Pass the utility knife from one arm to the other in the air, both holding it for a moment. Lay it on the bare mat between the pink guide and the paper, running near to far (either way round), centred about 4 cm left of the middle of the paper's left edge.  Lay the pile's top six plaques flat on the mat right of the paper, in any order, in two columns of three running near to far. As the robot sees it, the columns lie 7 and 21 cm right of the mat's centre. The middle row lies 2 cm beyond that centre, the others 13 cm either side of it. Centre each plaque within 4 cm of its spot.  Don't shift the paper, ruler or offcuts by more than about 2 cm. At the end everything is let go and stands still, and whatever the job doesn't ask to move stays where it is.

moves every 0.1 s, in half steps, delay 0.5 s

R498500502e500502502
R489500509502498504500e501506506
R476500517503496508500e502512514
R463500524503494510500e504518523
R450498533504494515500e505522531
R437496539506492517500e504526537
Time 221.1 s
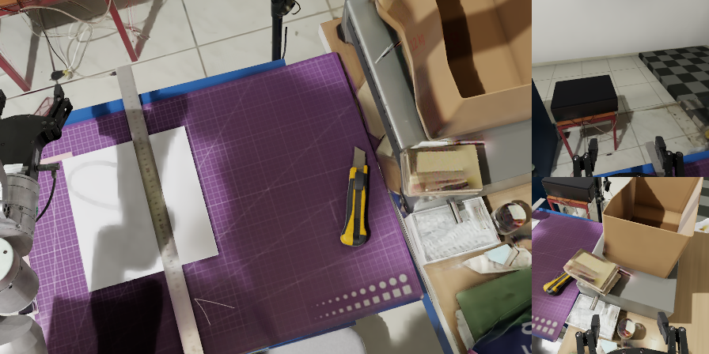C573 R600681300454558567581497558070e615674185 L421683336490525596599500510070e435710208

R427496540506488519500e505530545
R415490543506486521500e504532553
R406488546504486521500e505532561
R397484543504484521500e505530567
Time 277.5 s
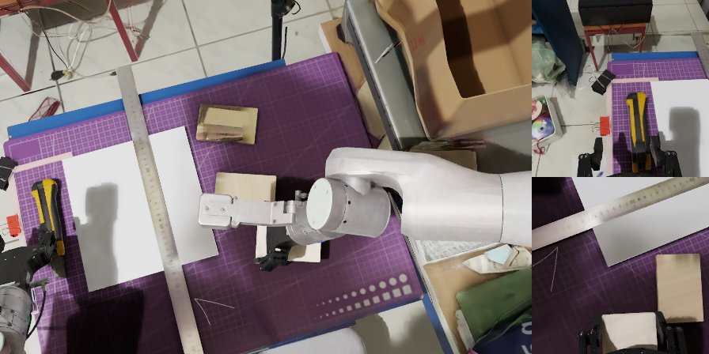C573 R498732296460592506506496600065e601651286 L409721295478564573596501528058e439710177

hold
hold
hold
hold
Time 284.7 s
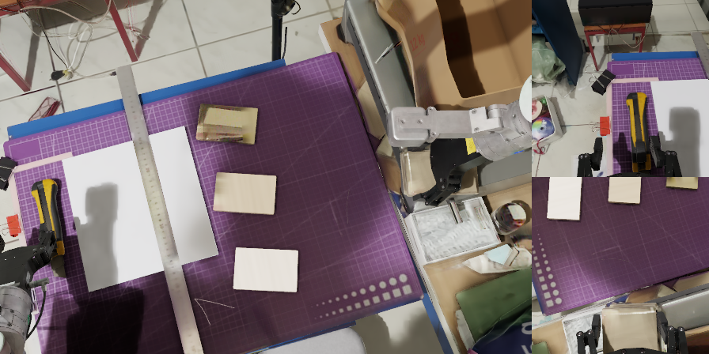C573 R556710318460591499496500600067e631636257 L409721295478564573596501528058e439710177

R500478502
R502488502
R502496500
hold
hold
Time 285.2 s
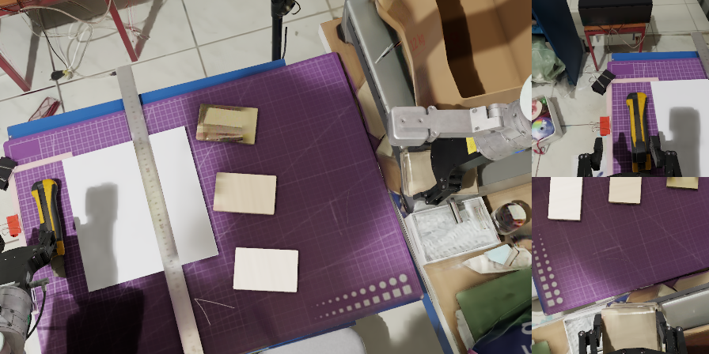C573 R556708317460591498496500600065e631636257 L409721295478564573596501528058e439710177

R478494502502502502490e495500508
R424488496502504504490e483498530
R371486480502504504490e468496555
R354488458e456496568
R377492444498496496490e455496561
R423496453498496496490e467498543
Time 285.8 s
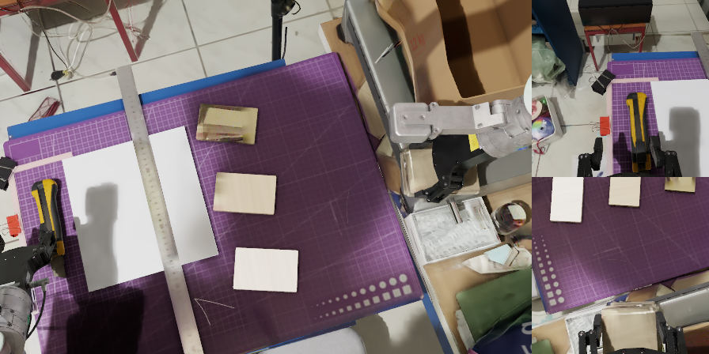C573 R556706318459591499497500600065e630635257 L409721295478564573596501528058e439710177

R466498478e484498518
R492500495
hold
hold
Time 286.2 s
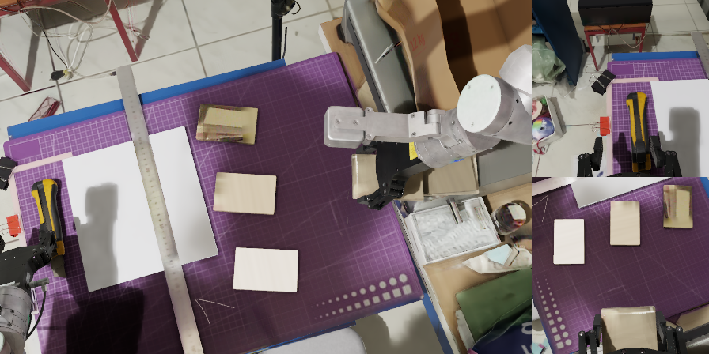C573 R533704313458591501502499600065e625635266 L409721295478564573596501528058e439710177

hold
R498504504e495500506
R494508517e489502513
R490514537e479504524
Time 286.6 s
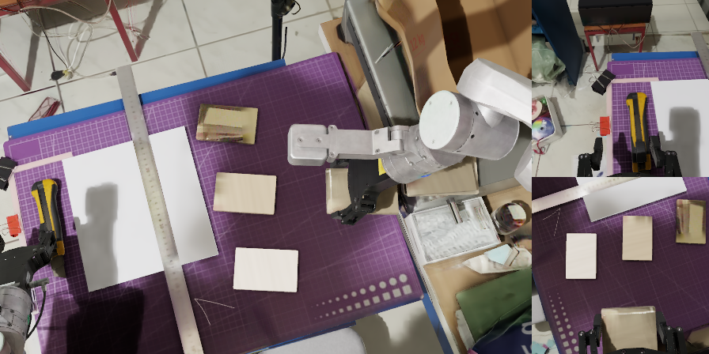C573 R526704309459591501500499600065e621634270 L409721295478564573596501528058e439710177

R484522555498502500490e468508533
R479532566496504500490e459512542
R474540576498504502490e451516545
R471546581498504502490e443520546
R471554583e436524547
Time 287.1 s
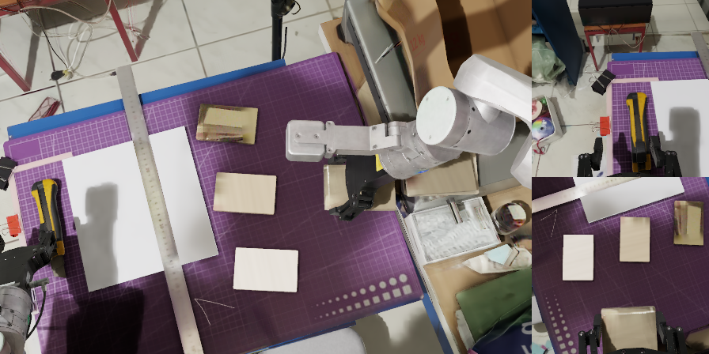C573 R525704312459591501500499600065e620635272 L409721295478564573596501528058e439710177

R469560581498504498490e429530546
R468564575e427532540
R465566567e426534536
R467566559500502498490e424536530
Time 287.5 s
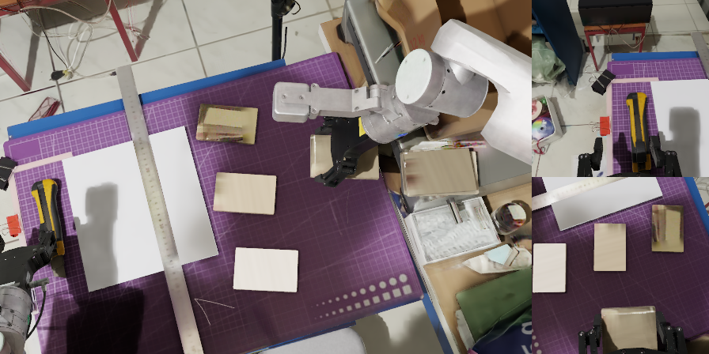C573 R521710326458591501503500600065e611637280 L409721295478564573596501528058e439710177

R470564549e429536522
R474558539e434534517
R477552530498502498490e440530512
R481544522e451524507
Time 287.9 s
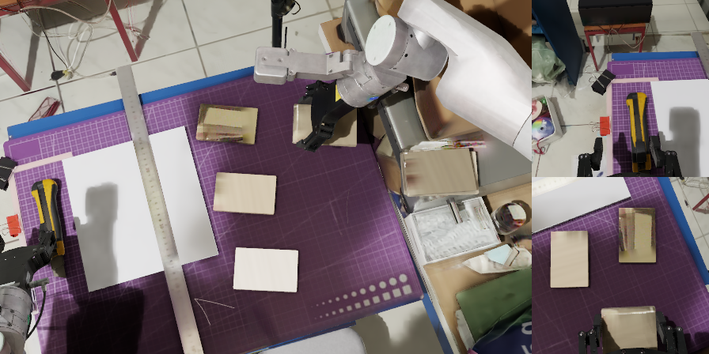C573 R515721343458591502505500600065e598642288 L409721295478564573596501528058e439710177

R487534513e465520504
R493522507e482512502
R496510502e494506499
hold
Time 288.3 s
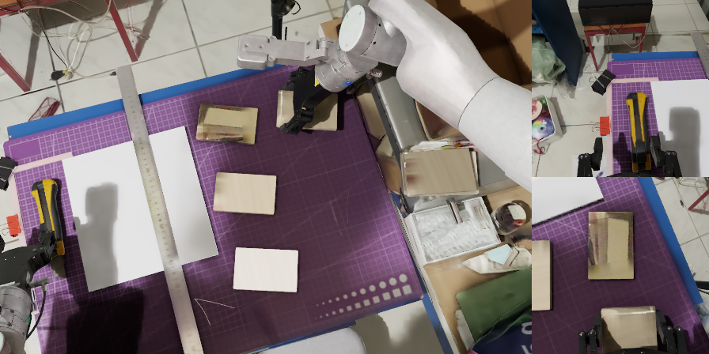C573 R509732354459591503506500600065e584649293 L409721295478564573596501528058e439710177

hold
hold
hold
R500502498502500500514
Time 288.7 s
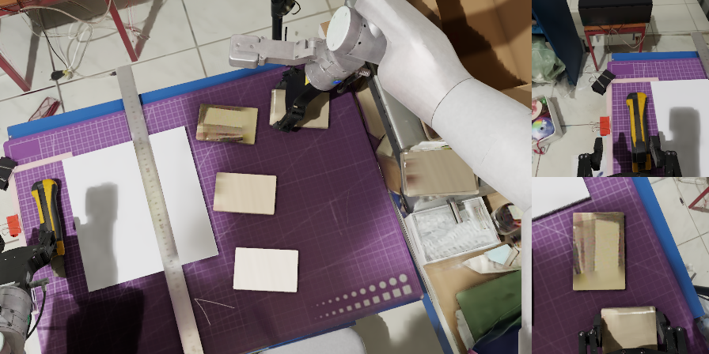C573 R507738356459591503506500600065e577652294 L409721295478564573596501528058e439710177

R500502498502500500505
R502500498
hold
R502488502
R502476502
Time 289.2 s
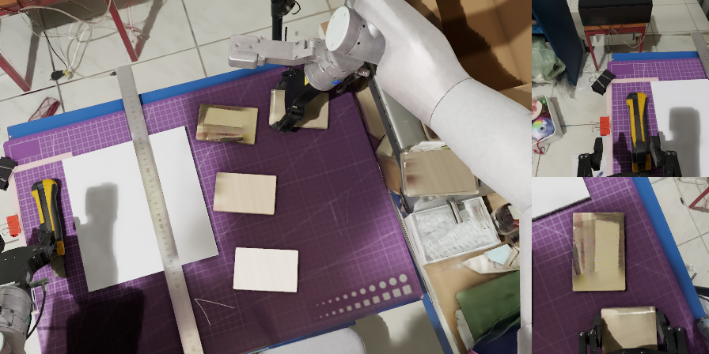C573 R507738356459591503506500600065e577652293 L409721295478564573596501528058e439710177

R500476502
R500486502
R498496500
hold
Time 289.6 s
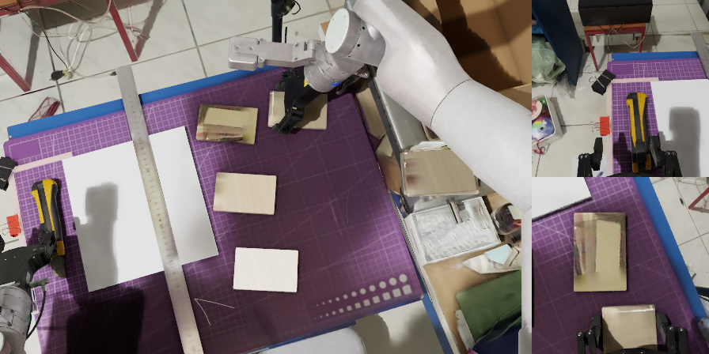C573 R507738356459591503506500600069e578652293 L409721295478564573596501528058e439710177

hold
hold
hold
hold
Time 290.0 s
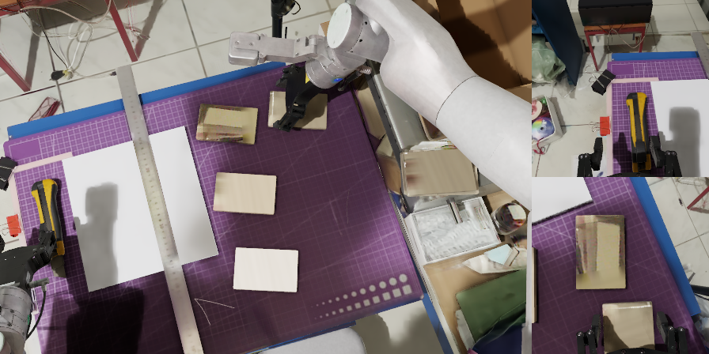C573 R507735356459591503506500600069e579651293 L409721295478564573596501528058e439710177

hold
R502496498e504498500
R511488493e516492498
R520476484e533484496
R531466473498498500500e549478491
R538458462e564474485
R545450453500496500500e575470478
R547442441e582466469
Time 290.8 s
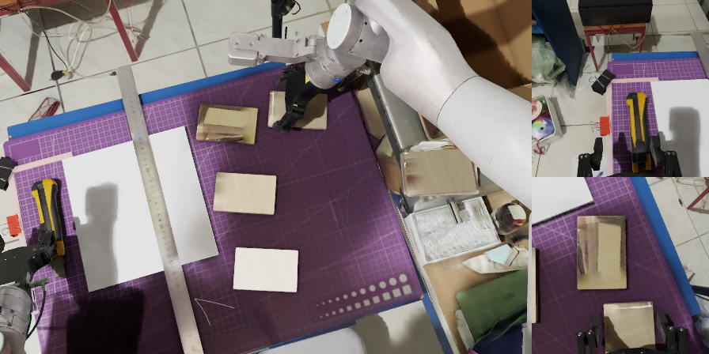C573 R507734355459591503506500600069e580650293 L409721295478564573596501528058e439710177

R550440431500496500500e585466461
R549440421500494500500e583468455
R546442414500494500500e580472448
R542446410502494500500e575476444
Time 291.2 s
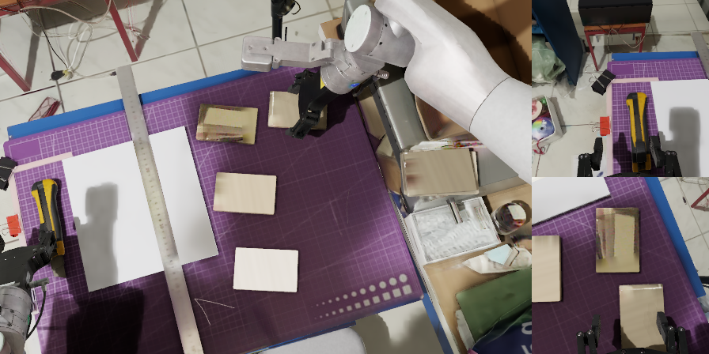C573 R513727349459591501505501600069e591646291 L409721295478564573596501528058e439710177

R538452412e569480441
R531460419502496500500e556484446
R526468430e545488453
R518478448502496500500e532492463
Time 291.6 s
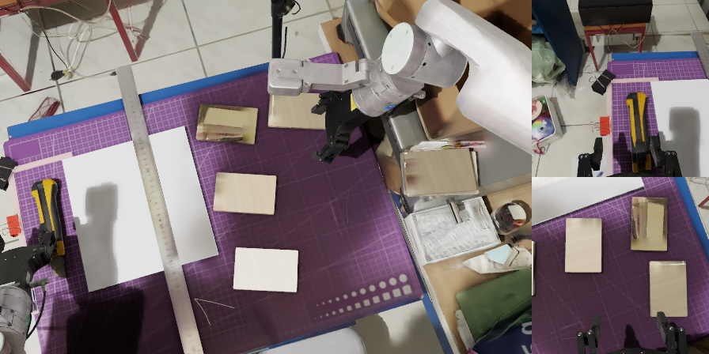C573 R522716334460591500502501600069e607640283 L409721295478564573596501528058e439710177

R511488469e519496476
R506496487e507498491
R502500496
hold
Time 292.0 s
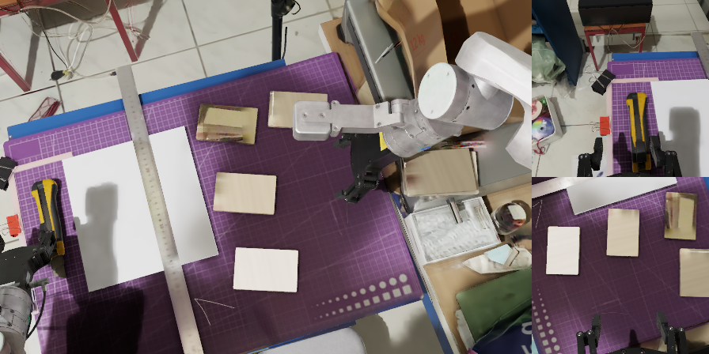C573 R529707316460592499498500600069e619636273 L409721295478564573596501528058e439710177

hold
hold
hold
hold
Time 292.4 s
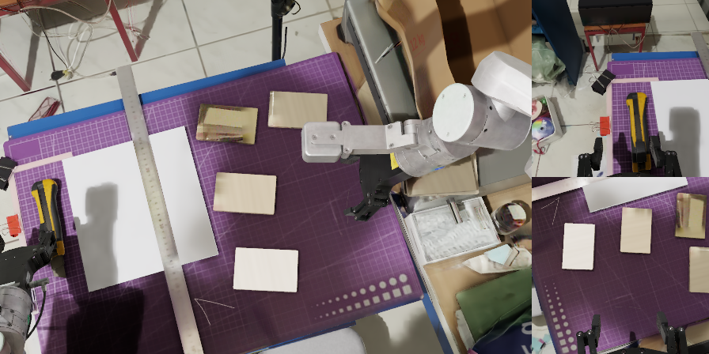C573 R531705311459591500497499600069e623635268 L409721295478564573596501528058e439710177

R511500507e505502492
R542502523500498504500e517504478
R582506539e531506459
R616514541500500500500e536506448
R620516527500498498500e532506449
R591512516e522504464
R542506507e510502483
R510502501
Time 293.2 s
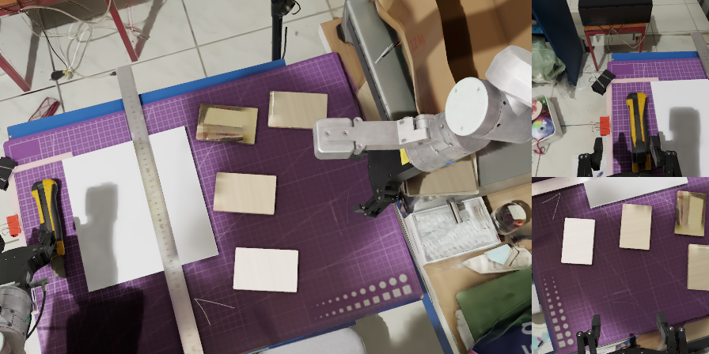C573 R536705313458591498494499600069e625635266 L409721295478564573596501528058e439710177

hold
hold
hold
R500508500500498498500e498500504
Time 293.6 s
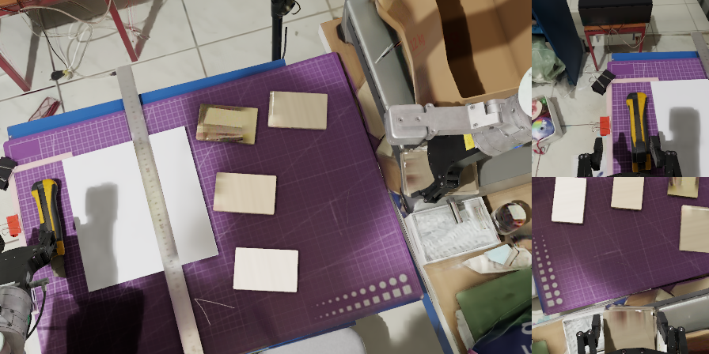C573 R555707318459591498493499600069e630636258 L409721295478564573596501528058e439710177

R500522500e497502506
R498526500e497504506
R500518498e498504504
R500508498
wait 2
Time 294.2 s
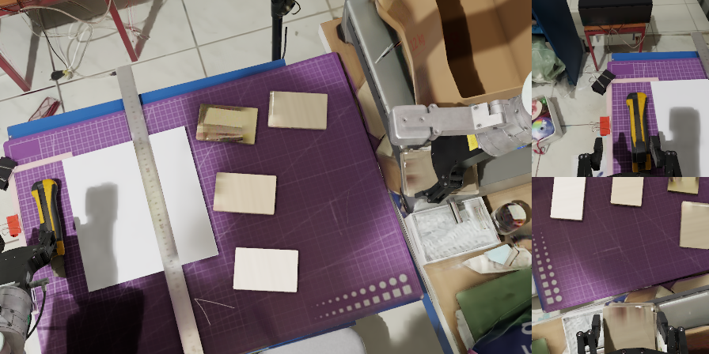C573 R556708318459591498493499600069e630636257 L409721295478564573596501528058e439710177

hold
R500500502500498500484
R500500502500498500484
R500500500500500500488
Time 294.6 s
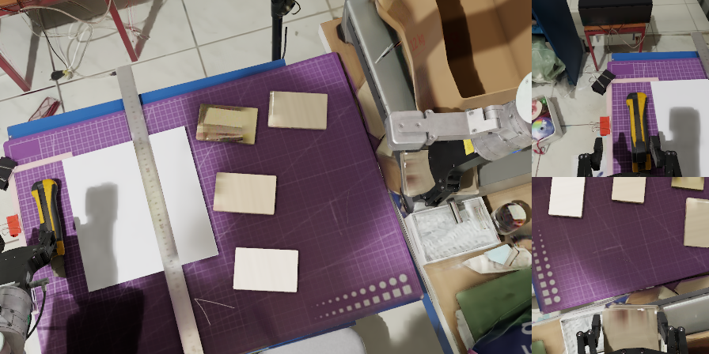C573 R556711318460591497493500600069e630637258 L409721295478564573596501528058e439710177

R500500500500500500489
R500488498500500500489
R500476498
R500478502
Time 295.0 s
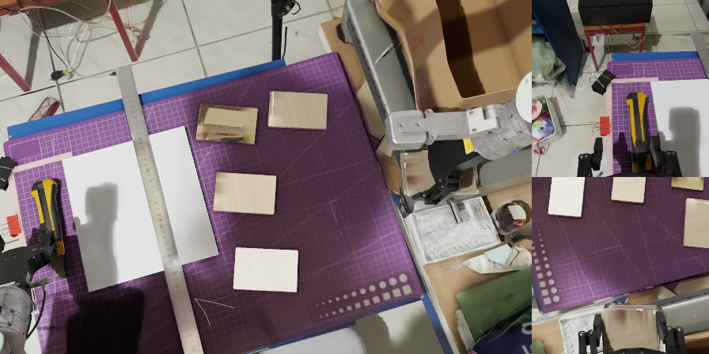C573 R556711318460591497492499600065e630637258 L409721295478564573596501528058e439710177

R500488504
R502496502
hold
hold
R476494499500502502490e497500508
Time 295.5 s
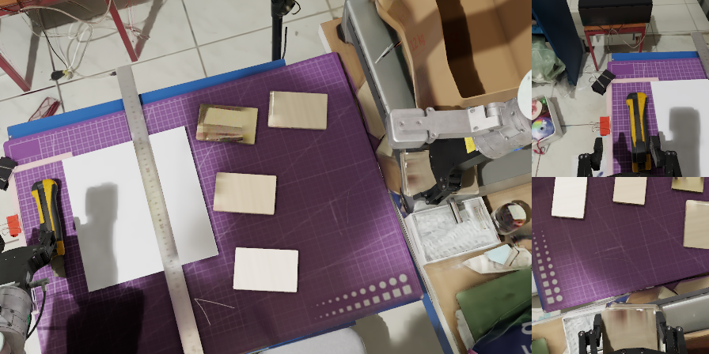C573 R556709318460592497492500600065e630636258 L409721295478564573596501528058e439710177

R421486487501506506490e487498525
R367484463501506508490e475496542
R360488436500504502490e466494553
R389496426499500494490e466492549
R434500440499496492490e474494535
R473500471e488498517
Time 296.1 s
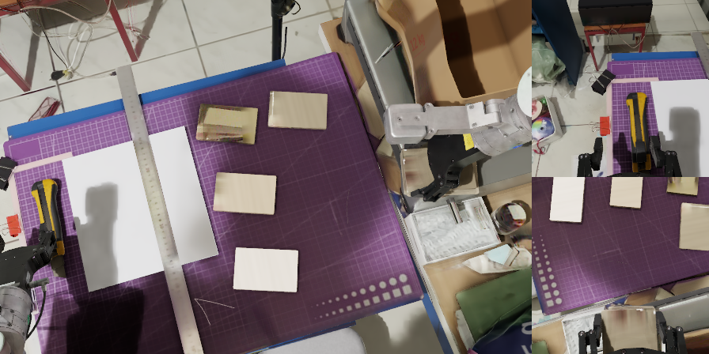C573 R552707318459591499495499600065e629636259 L409721295478564573596501528058e439710177

R493500491
hold
hold
hold
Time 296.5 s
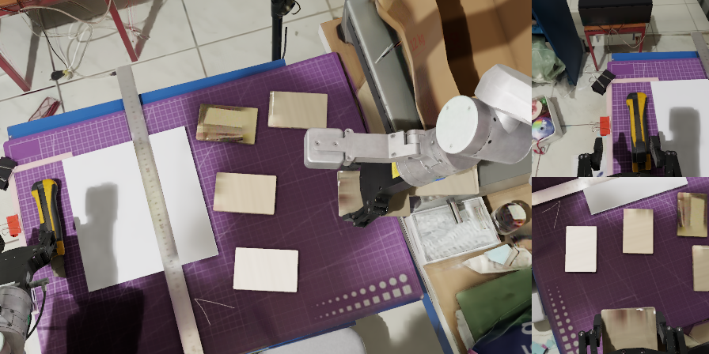C573 R529705307459591500500499600065e624635267 L409721295478564573596501528058e439710177

R495508508e495504506
R489526529500502500490e484512520
R480554556500504500490e468522537
R470582571498506500490e452536549
R464602572498508500490e442548554
R461612562496508500490e438558548
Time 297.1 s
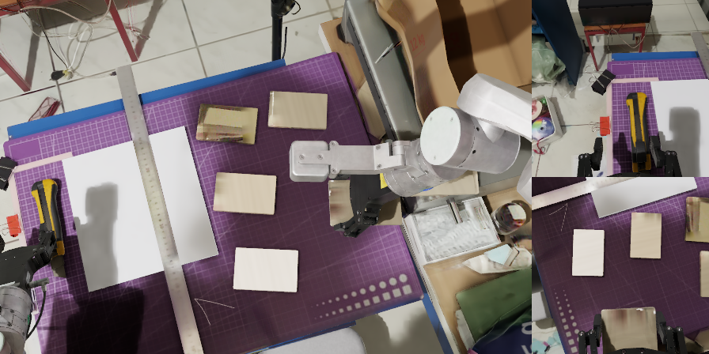C573 R527705305460592500499499600065e622636269 L409721295478564573596501528058e439710177

R463612546496506500490e439560540
R467596529e449552527
R481564512498502500490e466536514
R492528503e485516506
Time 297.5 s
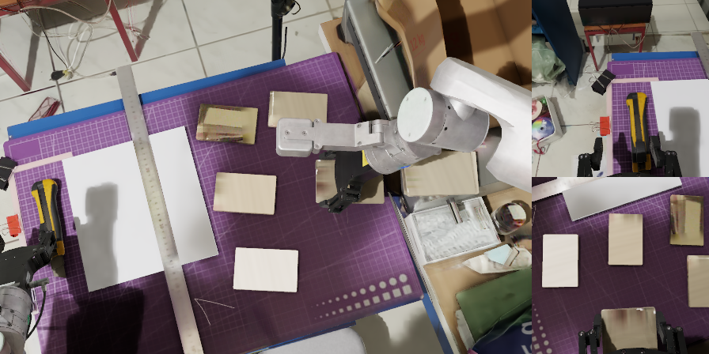C573 R522717318459591503502498600065e616640276 L409721295478564573596501528058e439710177

R498508500
hold
hold
hold
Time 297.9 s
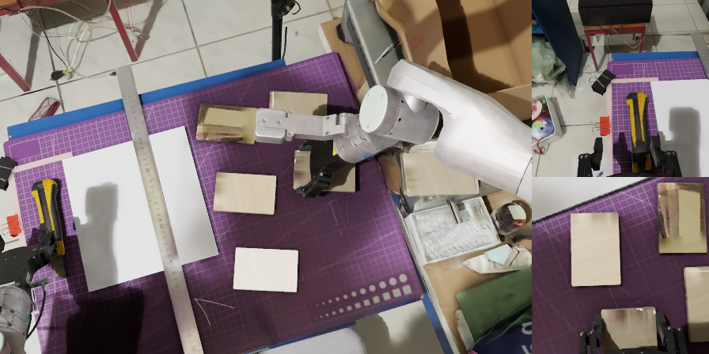C573 R516736327459591503506499600065e605650283 L409721295478564573596501528058e439710177

R500502500498500500514
R500502500500500500505
hold
hold
R502488500
